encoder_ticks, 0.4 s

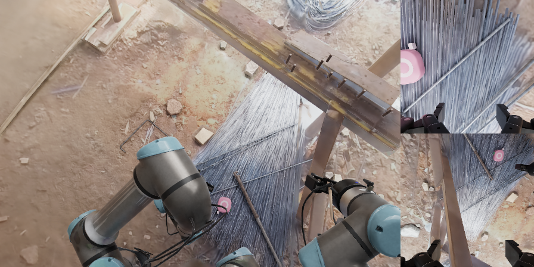R joints 46 -126 110 -94 -69 -41, 378 -303 716, 48 3 -88, -1 100 2, 87. L joints 44 -41 137 -198 -85 -33, 417 49 113, 22 -9 -97, 21 98 -4, 74. Camera 145 -7 1506, 34 7 -94, 21 -98 0
2570,614,3294,980,1258,1580,87,2554,1580,3605,-207,1083,1673,74

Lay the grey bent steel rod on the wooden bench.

2570,614,3294,980,1258,1580,87,2871,1762,3587,-602,964,2134,60
